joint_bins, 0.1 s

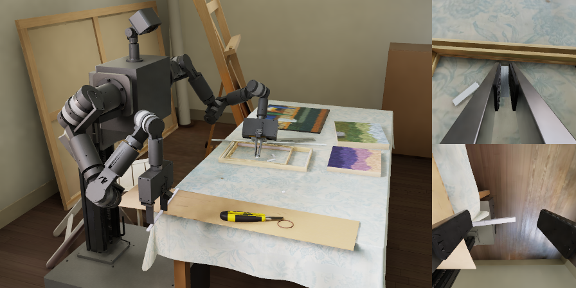R joints 134 -67 62 115 57 -136 -125, 287 -415 65, -2 1 -100, -2 -100 0, 86. L joints -113 -66 108 -101 -64 91 52, 434 289 40, 9 -63 -77, -99 -13 0, 9. Camera 951 -1677 823, -32 88 -34, 94 34 0

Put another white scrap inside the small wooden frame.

128 128 128 128 128 128 128 255 129 128 128 129 128 127 129 0
